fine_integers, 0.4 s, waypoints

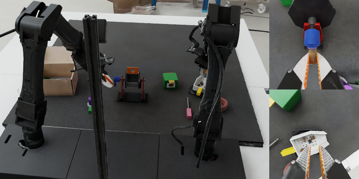R 410 -317 94, 24 3 -97, 79 -59 18, 19. L 329 72 71, 1 -67 -74, -100 -1 -1, 15. Camera -727 -118 813, 81 7 -59, 8 -100 0
41019,-31684,9444,27046,13819,3483,1895,32854,7211,7059,18054,-17942,7018,1505

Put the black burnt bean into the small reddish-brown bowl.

40971,-32032,7215,26693,15543,1946,1820,32859,7213,7060,18054,-17947,7024,0
